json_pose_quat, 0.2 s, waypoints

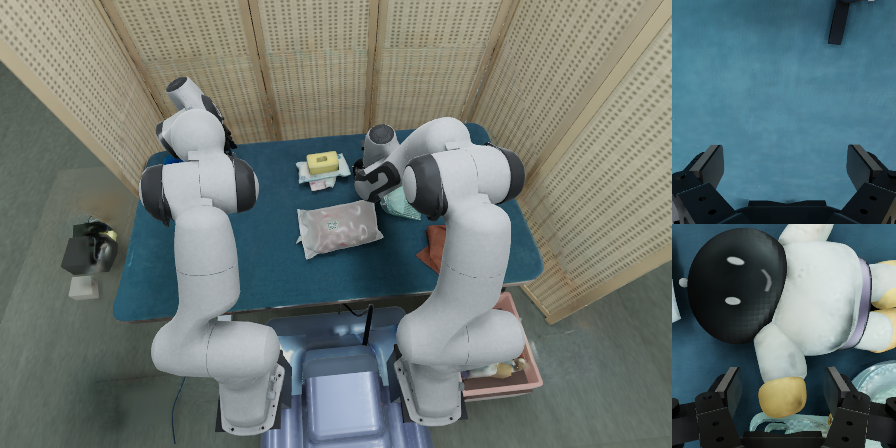R 629 -153 63, 26 -2 -97, -2 -100 2, 57. L 703 336 138, 3 -24 -97, 99 14 0, 85. Camera -171 0 1114, 51 -1 -86, -4 -100 -2
{"right": {"position": [0.629, -0.153, 0.063], "rotation": [0.010, 0.991, -0.011, 0.129], "gripper": 0.057}, "left": {"position": [0.703, 0.336, 0.138], "rotation": [0.092, 0.651, 0.749, -0.080], "gripper": 0.085}}

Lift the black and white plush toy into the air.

{"right": {"position": [0.629, -0.153, 0.061], "rotation": [0.009, 0.992, -0.012, 0.129], "gripper": 0.016}}
